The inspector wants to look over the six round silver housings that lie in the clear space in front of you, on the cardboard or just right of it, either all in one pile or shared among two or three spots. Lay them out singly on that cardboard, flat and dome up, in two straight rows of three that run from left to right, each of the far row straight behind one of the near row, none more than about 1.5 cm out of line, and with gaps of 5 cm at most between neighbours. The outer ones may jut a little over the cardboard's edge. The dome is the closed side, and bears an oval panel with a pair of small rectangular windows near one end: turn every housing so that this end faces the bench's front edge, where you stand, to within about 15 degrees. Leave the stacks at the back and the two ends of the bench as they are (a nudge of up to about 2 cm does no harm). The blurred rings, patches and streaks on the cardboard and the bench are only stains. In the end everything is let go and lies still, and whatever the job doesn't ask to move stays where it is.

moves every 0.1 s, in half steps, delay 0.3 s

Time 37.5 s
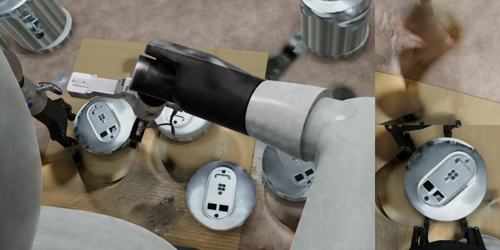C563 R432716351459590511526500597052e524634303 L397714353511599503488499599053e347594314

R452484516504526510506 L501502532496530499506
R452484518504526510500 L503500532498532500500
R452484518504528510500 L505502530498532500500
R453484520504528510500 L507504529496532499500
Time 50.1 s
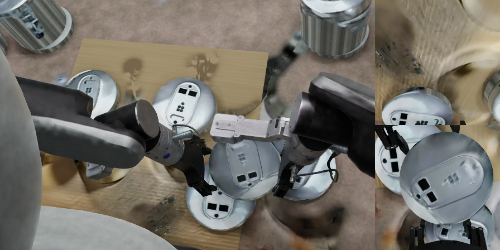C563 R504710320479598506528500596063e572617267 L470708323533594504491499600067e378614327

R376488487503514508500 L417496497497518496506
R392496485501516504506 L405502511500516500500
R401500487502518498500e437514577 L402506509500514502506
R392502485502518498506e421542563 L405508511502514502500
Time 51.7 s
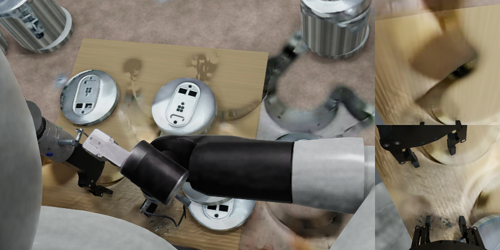C563 R448714313479597515557500582048e539639293 L422715324533594491526500596052e346598314

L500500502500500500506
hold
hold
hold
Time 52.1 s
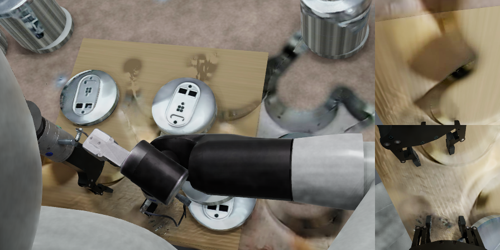C563 R448714313479597515557500582047e539638293 L422716325533594491526500597048e346598314

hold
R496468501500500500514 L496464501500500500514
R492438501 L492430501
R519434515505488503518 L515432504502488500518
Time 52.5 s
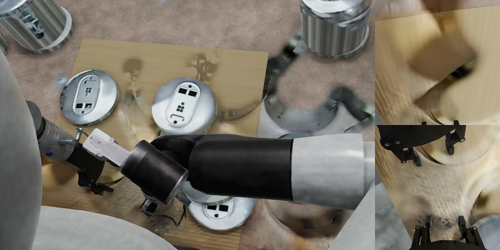C563 R448714313479597515557500582047e539638294 L422716325533594491526500597047e346598313

R554446520505478503511e562422508 L538450498502476502511
R602468532504466501506e596392493 L565470486500464502506
R631482544506450501500 L582484479500452502500
R655492544502442500500e594342469 L590492465498450502500
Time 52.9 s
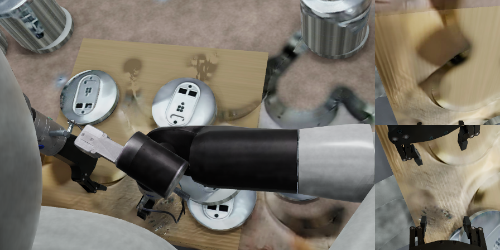C563 R450705312477597512552502586065e542633295 L423705324533594493520500598065e343595311

R676492551502432500500e585334460 L595494461498450502500
R683490554503430495500e570354454 L589496462498458500500
R682490550501430494500e555386453 L581498461496462501500e567576524
R657492542501442492500e536422462 L564500470498472500500
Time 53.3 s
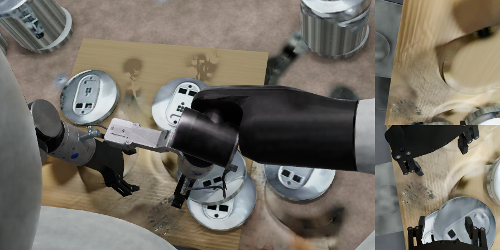C563 R464702318470595508529501596069e556614293 L439701322531595507482499598068e349603315

R621494535501462492500e522456474 L551500478498480500500
R554496524501488496500 L526500488498488500500
R513498508 L511500494
hold
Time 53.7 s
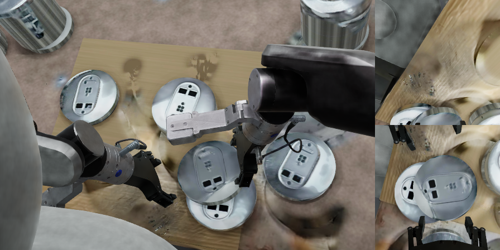C563 R489701325469595497491500600069e564597288 L453701316527595513457500590068e360616320

hold
hold
R501514504489500498500 L499514506489500496500
R497528507479500493500 L498528511481500493500
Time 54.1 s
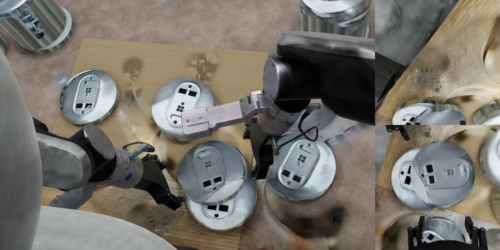C563 R493701327470595497488500599069e564596287 L455701315527595513454500589068e363618321

R491534507476500490500 L490534516477498494500
R488534504476498492500 L491534509477500494500
R492534501487500496500 L493536505488498498500
R495536497 L496538499
R494530491 L505532491
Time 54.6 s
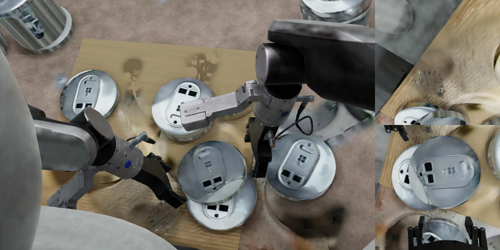C563 R494706328475595483488515598069e558598294 L456706316532595499456516588068e361619319

R490526489 L509524494
R486516490 L514514498
R484508490 L514506500
R478502491 L517500503
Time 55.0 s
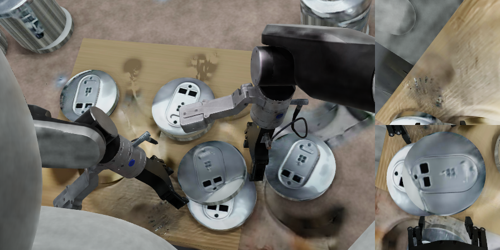C563 R492712328476595480489518598069e555601298 L456712316533594497455519587068e362621319

R474500492 L519498507
R481498497500498500495 L513496506500502500495
R481494497498498502495 L509492505502500498495
R481494497499498504495e500508498 L509488505501500496495
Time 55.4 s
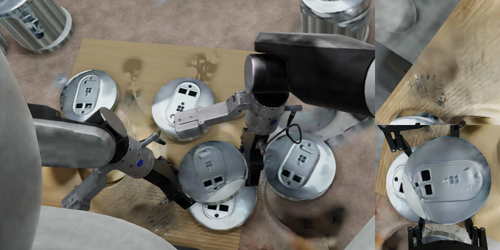C563 R491714326477595480489518598069e553603298 L459714316532595496455519587068e365622320

R481492497501498504506e502508498 L509488507501500496506
R480484499 L509480509
R480476501 L509472509
R478464503 L510462513
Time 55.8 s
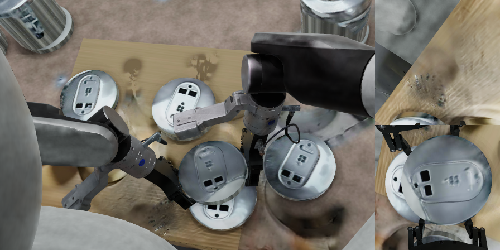C563 R491714326479595479490519598068e553603299 L459714316531595495455519587067e366622320

R479456505 L508456513
R480460503510498511500 L509460509512500500500
R481468497520498513500 L511468504523500504500
R484478488524498512506 L515478494527502504506
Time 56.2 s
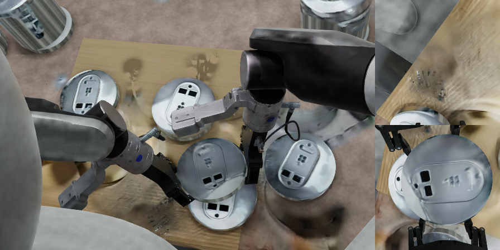C563 R491711326479596479490519598068e554602298 L459710317531595495455520587067e365621320

R485484484525498514500 L515486492527502504500
R483488484512498510500 L515492490514502502500
R483494484499498506500 L513494492
R480494489499496504500 L512494496
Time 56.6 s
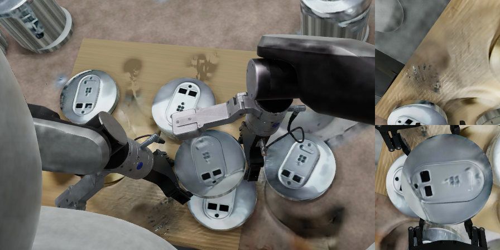C563 R490707328474596495489503599067e560600292 L459705318526596511454503589067e367620321

R480494491499496504500 L512494496
R480494491499496504500 L512492498
R480494491499496504500 L512492498
R480494491499496504500 L512494498
R480494491499496506500 L510492498
R481494493499496506500 L510492498
R481494493 L512492498
R480494491 L512492498
R480494491 L512492498
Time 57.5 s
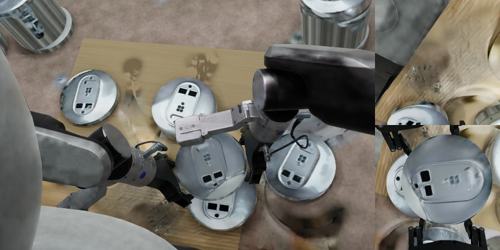C563 R491706327472596497489500599067e563600289 L459705317525596514454499589066e368621322

R480494491 L512492498
R464496490499502504500 L494496501499504496500
R449498486499506504500 L478498501499510496500
R418498481501512506500 L446502503500518498500
R397500478501518506500 L424506504500522498500
R387500476501518506506 L415508501500522498506
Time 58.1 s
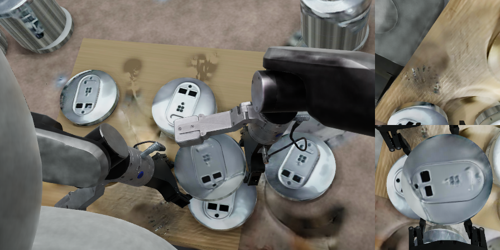C563 R490707326473596498492500600066e562601290 L457706317526596513456500590065e366620321

R385498476501518508500 L413508502500522498500
R383498476501518508500 L415508501498524500500
R383500478501518508500 L415508503498524500500
R400506482501516508500e451580508 L433514501500518498506
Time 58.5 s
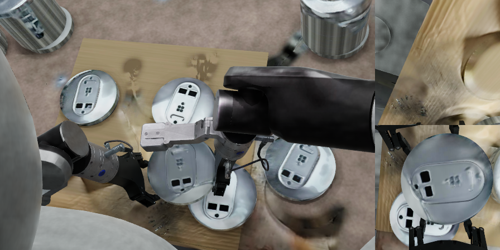C563 R475709322474596503508500600065e557609294 L441708319528595509472499596064e352613315

R417512485499512508500 L451522500499512496500
R436510490499508508500 L471520497497510496500
R448506494501506508500 L484514499498508498500
R463500498501502506500e480500513 L498508498
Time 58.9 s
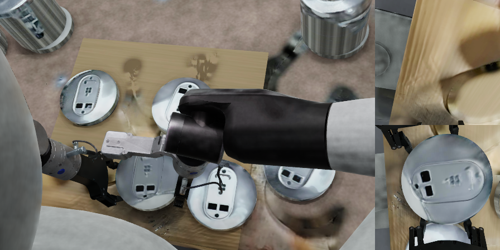C563 R457714318474596507523499597065e548624297 L423713320528596505488499599062e342605308

R474498500e485482521 L508504497
R480492503503498506506 L514500498
R480490501 L514496496
R480490499 L514494496499502496506
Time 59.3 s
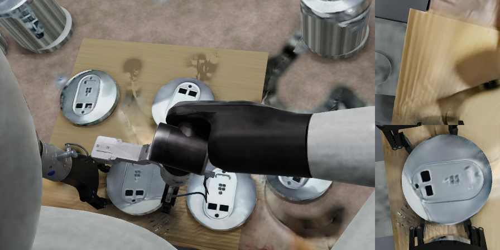C563 R453716317473596507527500596064e544628297 L419716320527596503490500600062e340604307

R480490499 L514494496
R480490499 L513494494
R480490499 L515494494
R480490499 L513494494
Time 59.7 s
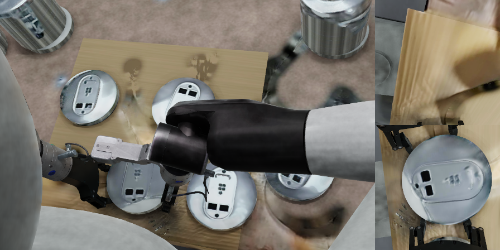C563 R453716318473596508526499596064e543627298 L419716320527596503490500600062e340604307

R480490499 L514494496
R480490499 L514494496
R480490499 L513494494
R480490499 L515494494
R480490499 L515494494
R480490499 L514494496
R477496494 L511500490
R474502490 L508506487
R486504490499498504514 L502508489499502496514
R499504496e504478510 L498504498
R504498499e506472511 L496498501
R508494501502500502496 L494494501500500498495
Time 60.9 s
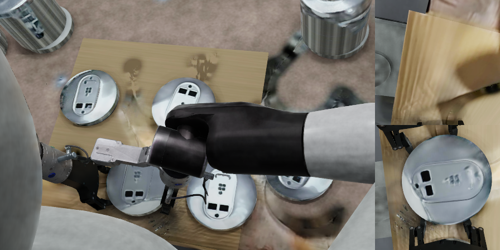C563 R452718317473596508526499596065e543627298 L419717320528596503490499600062e340605307

R506468501502500500495 L494468499500500500494
R504444499 L496442499
R510450511503514504504 L505456521500512500505
R521474515503526506505e531492481 L513480543502526502506
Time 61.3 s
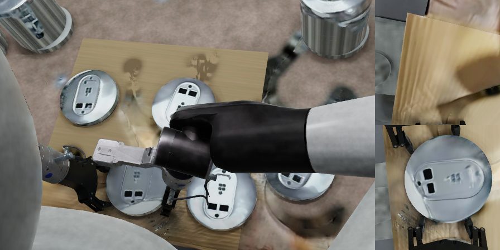C563 R453717316471596507526500597067e544624299 L418716319529596503491500600066e339604306

R532490525501542504500e530502475 L530490586503542504500
R538490547503552504500 L545488614501552506500
R531486556503554506500 L554484637507554507500
R527486556503556506500 L560486634507554505500
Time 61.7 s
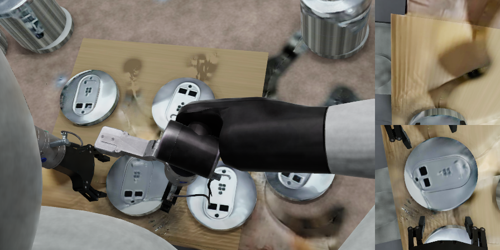C563 R456710317471595512539500592069e549622297 L420710325529596497505501600068e342599309

R524486559505556505500 L565486631505556505500e645476570
R522488559505556505500 L567486631505556507500e657486558
R515488554505548505500 L559488616507548507500
R510488549505540503500 L554494597507540505500
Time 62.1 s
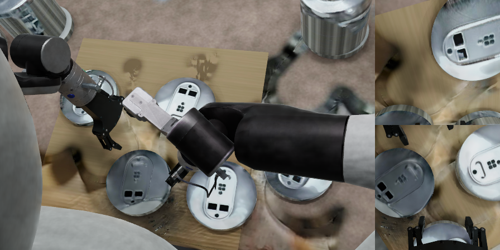C563 R463708328476594525572499569069e552626292 L431707349523596488544501590068e363595324

R504490540503532504500 L543498568505530503500
R499490533503524504500 L539498553502524502500e589528500
R499492518502512502500 L519500527500512502500e554512497
R495494507 L504502512
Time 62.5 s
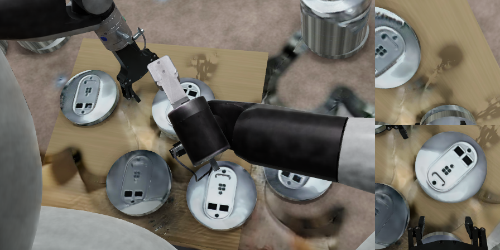C563 R467706339485593535591499542069e551629291 L443705371515598484571500570068e389597332

R497496505 L496502501
R497496505 L496502499
R497496505 L496502499
R496496503
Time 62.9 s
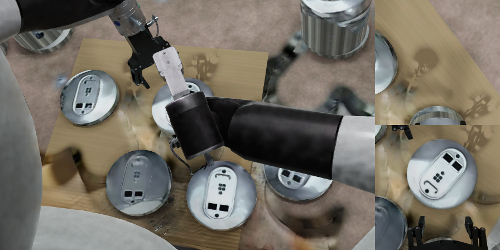C563 R468705341487592537594499535069e550630291 L447704376514598484577500564068e399600332

R496496503
hold
hold
hold
hold
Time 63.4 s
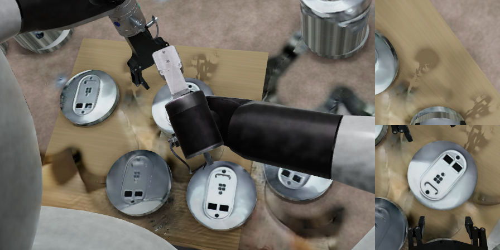C563 R467705342487592537594500534069e550630291 L447704376513598484577500564068e399600332

R498512502 L500512500
R497524505 L498524498
R496536499 L499534496
R499542494 L502538498
R499538494 L505532493
R498530500 L506526487
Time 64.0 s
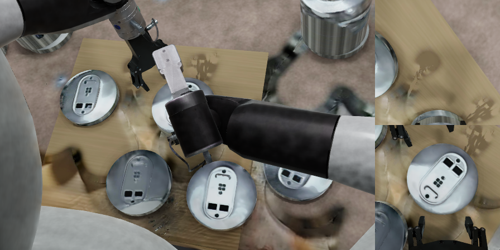C563 R466707344486592538594500534069e549631291 L446707376513598484576500565068e400602331

R493520505 L508514487
R493512505 L509508482
R491506509 L511504482
R490502514 L511500482
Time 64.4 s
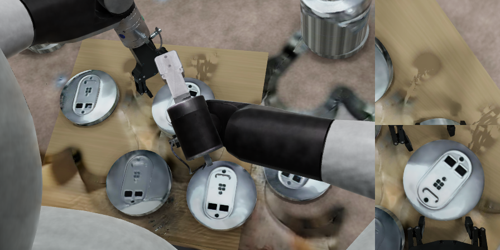C563 R466713345486592537594500534069e547633292 L447713375514598484576500565068e401606331

R492496511500500500495 L510500484500502498495
R495492509502500500495 L512502484498502498495
R495490509502500500495 L512502484496502499495
R495490509502500502506 L512502484496504499492
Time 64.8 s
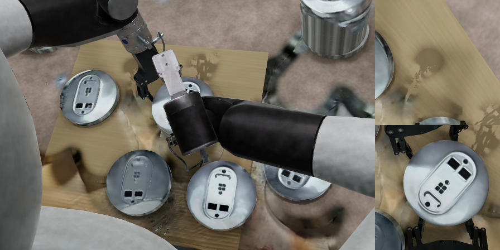C563 R465714346487593536594500534070e545634293 L448714374513598486576500565069e401605331

R495480509 L514494484497504496495
R497472509 L516486483497504496492
R496460511504498501506 L514472486496502499492
R494452513 L514464486496502499493
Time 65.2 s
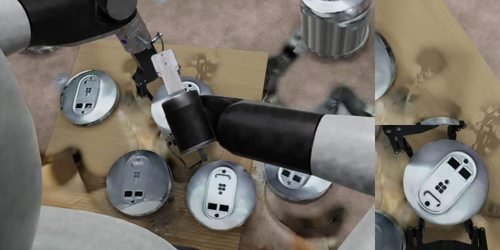C563 R464714345488593535594500534068e544633293 L447713374512598486576500565065e400604331

R494464515 L516476487497502496495
R494480513504500501506 L518492487
R496488511 L518500483495502495500
R496488511 L518500483495502497507
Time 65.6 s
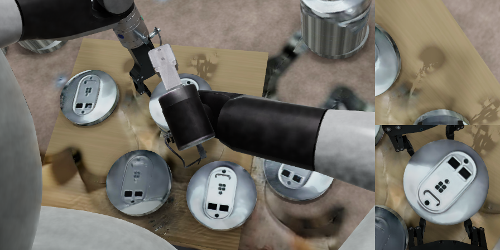C563 R465709345488593535594499535066e545632294 L447708374511598486576501565060e399600332

R494488511 L518500483
R494488511 L518500483
R494488511 L518500485497504496500
R494488511 L518500485497504496500
R494488511 L518500483497502496500
R494488511 L518502483495502497500
R494488511 L518502483495504497500
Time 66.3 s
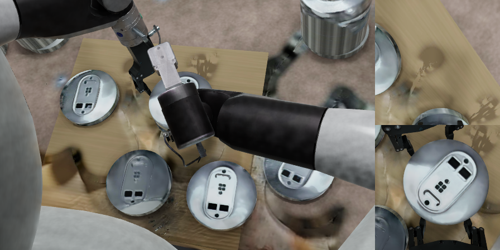C563 R465708345488593535594499535066e545631294 L447708374512598486576500565059e398599332

R494488511 L518502483495504497500
R494488511 L518502483495504497500
R494488511 L518502483497502496500
R494488511 L518502483
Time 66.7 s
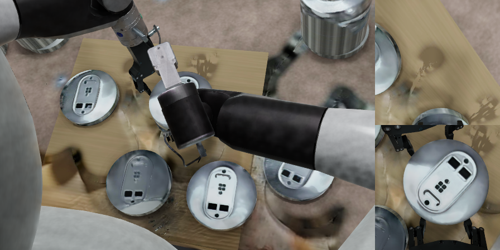C563 R465708345488593535594499535066e545631294 L447708374512598486575500566059e398599332

R494488511 L518500483495504497500
R496488513503496504500 L515500481495498495500
R498488512503490504500 L513500480495492495500
R503488516502482502506 L513500478493484493500
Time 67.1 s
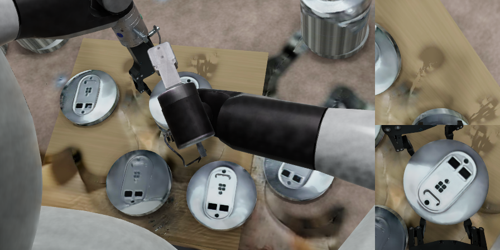C563 R465708345488593535594499535065e546631294 L447708374512598487575500566058e398599332

R509490517500476500500 L512498476493478491500
R508492515500474498500 L514498473494476491506
R508492515500474498500 L516496473494476491500
R506494513498474500500 L516494471494478491500
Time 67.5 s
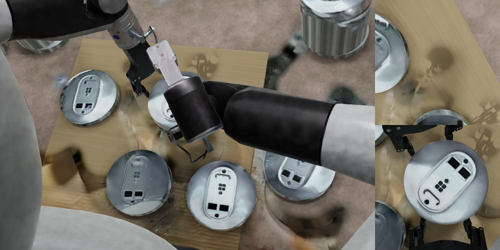C563 R466708346484593532590500544065e547629294 L445708373514598487568500573058e395598332

R506494513498474500500 L518494473494478491500
R506494513498474498500 L518492473494476489500
R504494514498474498500 L520492473494476489500
R502494514500472498500 L518492473494476491500
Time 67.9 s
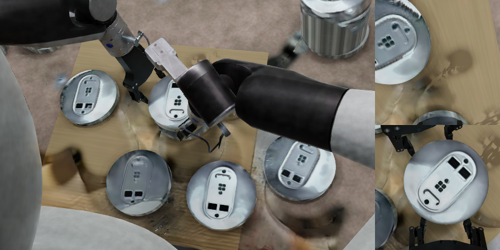C563 R468708348480594527580500561064e549625295 L443709370519598489553500585058e388597332

R500494512500472498500e492452526 L518492473496476490500
R498494512500472498500e488448528 L518492475496478490500
R496492515500472498500 L519490477496478490506
R496494513500472498506 L521490476498476488500e458514489
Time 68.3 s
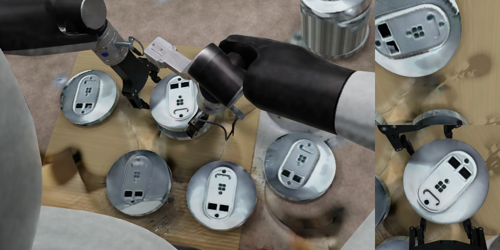C563 R472708350478595520566500575064e549619298 L442709367524597491534500594057e381596331

R494496513500472500500 L521490476498476488500e458518489
R492496511498472500500 L521492476496476488500
R492496511498470498500 L521492478498476490500
R489496510500470498500 L521490478498476490500
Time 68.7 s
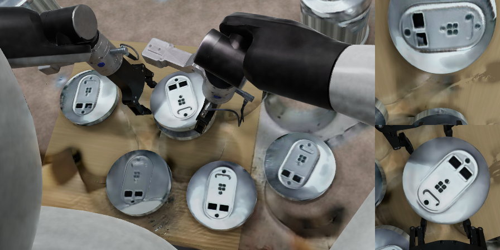C563 R474708353477596514551499586063e547611302 L441709364529596496516499599056e374596329

R489496508500470498500 L523490478498478490506
R489498508498470498500 L523490480500476490500
R489498508498470498500 L525488480500476490500
R487500506498470498506 L525488480500476490500
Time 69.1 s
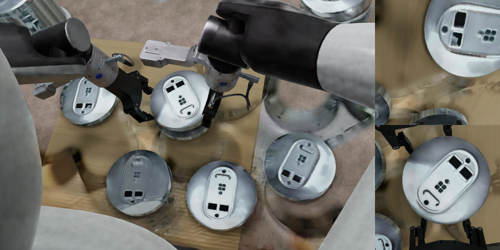C563 R475708356478597509533499594062e542605306 L441709361532595502496499600055e367599326

R487500506498470498500 L526488484500476490500
R485500504498470498500 L526488484500478490500
R485500504499470496500 L526488486502476489500
R484502503499470496500 L528488485502476489500
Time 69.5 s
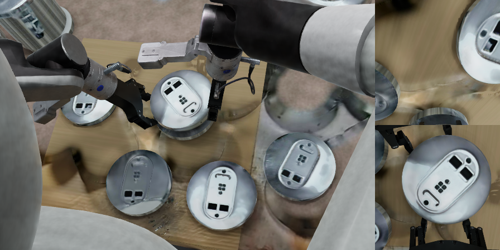C563 R476708360479598504514499599061e537601309 L442709357534594509476499597054e362602324

R484502501498470498500 L528488485502476489500
R484502501498470498500 L528486487504476489500
R484504501497470496500 L529486489504476489500
R482504501497468496500 L529486491504476489500
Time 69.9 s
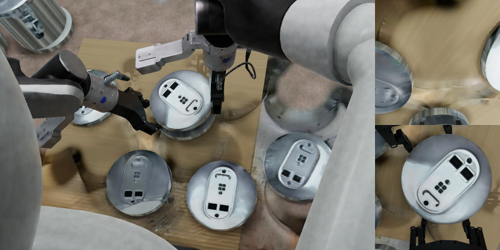C563 R476708363483598501495498600061e530599312 L443709354534593516458499591054e358606321

R482504501498468498500e473514506 L527486494504474489500
R482506499498470498506e476518504 L527486494505474491506
R477506498498472498500 L526488496505474493500
R477504498498472498500 L526490498507474491500
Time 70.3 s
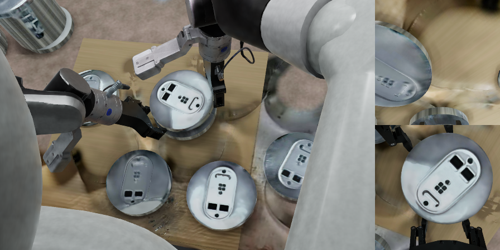C563 R476708366487599498474498597060e524600314 L445709351533591525441499581053e356611319

R477506496498470498500 L526488500507474491506
R479510493498470498500 L528488500507474493500
R481510493497470496506 L529488502507474493500
R482512489497470496500 L529488502507474493500
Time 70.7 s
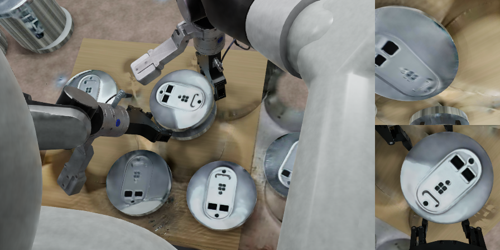C563 R474707370490599497456498590058e519602315 L447709349530590533426499568052e357616318

R480512489497470496500e478522500 L527486504507474493500
R482512489497474496500e482524499 L527486506507478493500
R475510486496480501506 L520488509507480495500
R479508485496484501500 L516488512505486495506
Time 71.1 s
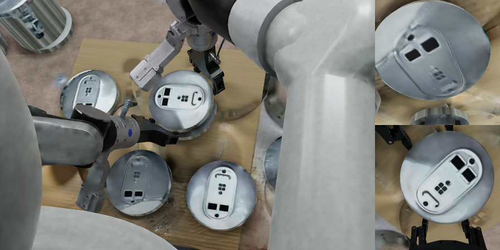C563 R473707372494600498439498579057e514603315 L450709346524588541415499552051e361621318

R481508483496486501500 L514488514505490495500
R483514482496490501500 L513494516505494495500
R487522480494494501500 L511500517506496497500
R487522480494496501500 L511502517
